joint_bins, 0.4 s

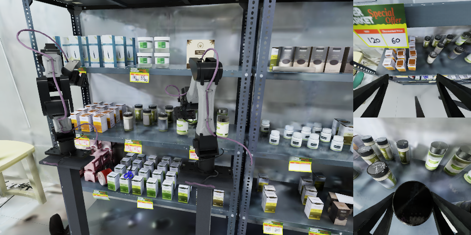R joints 24 93 39 24 1 1, 398 -133 114, 79 34 -51, 39 -92 -1, 66. L joints 41 36 59 -63 33 26, 192 356 308, 84 1 -54, 0 -100 -2, 90. Camera -730 -366 477, 93 22 -31, 23 -97 0

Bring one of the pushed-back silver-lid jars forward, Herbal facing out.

105 107 110 113 63 92 148 128 128 128 128 128 128 255
